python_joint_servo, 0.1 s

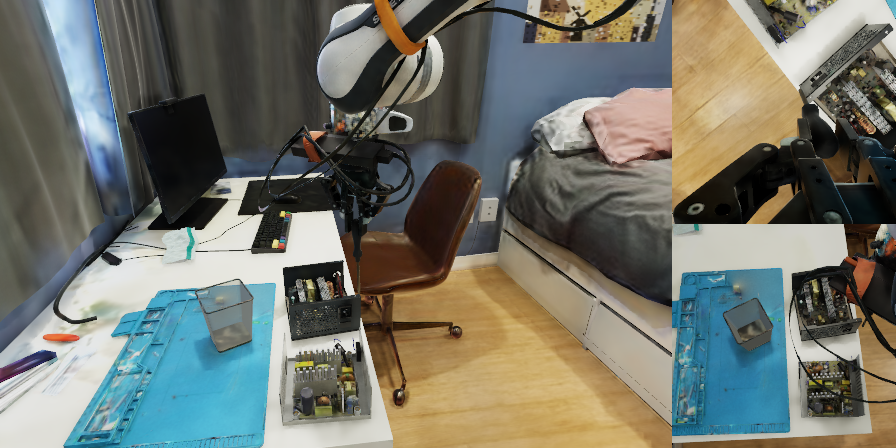R joints 29 7 -13 -117 1 125 74, 555 160 255, 1 0 -100, 84 54 1, 20. Camera -1 456 535, 83 -38 -40, -43 -90 -2
arm.servo_j([0.513, 0.114, -0.235, -2.038, 0.011, 2.176, 1.285])
arm.gripper.move(0.020)

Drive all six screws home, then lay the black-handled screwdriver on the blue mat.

arm.servo_j([0.493, 0.142, -0.237, -1.975, 0.025, 2.133, 1.171])
arm.gripper.move(0.000)
